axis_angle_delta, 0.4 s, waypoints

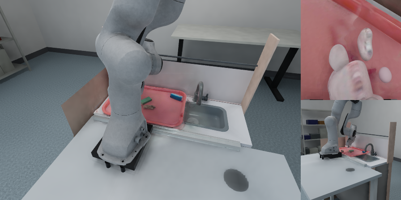R 272 101 55, -7 27 -96, 81 57 10, 44. Camera -404 -233 541, 76 26 -60, 32 -95 0

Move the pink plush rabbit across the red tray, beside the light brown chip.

position: 0.5 -14.6 1.7; rotation: -0.02 -0.19 -0.98 32.8; gripper: 4.1
